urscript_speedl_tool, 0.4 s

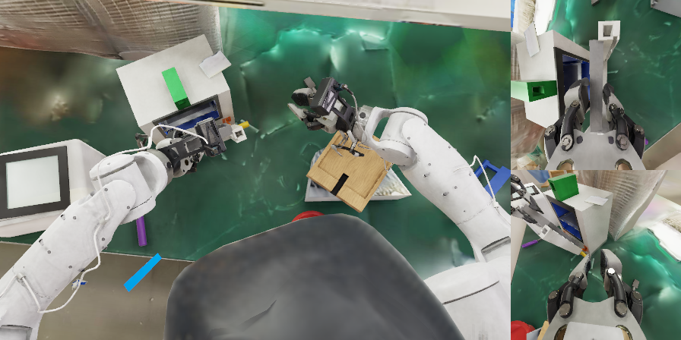R 85 808 327, -88 26 41, 42 0 91, 17. L -125 811 233, 40 74 54, 38 40 -83, 23. Camera 1038, 0 98 21, 100 0 0

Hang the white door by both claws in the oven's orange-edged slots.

speedl(in_tool([0.000, 0.000, 0.000, 0.00, 0.00, 0.00]), a=5) # right
rq_move(218) # right
speedl(in_tool([-0.001, 0.031, 0.000, 0.14, 0.00, 0.11]), a=5) # left
rq_move(255) # left
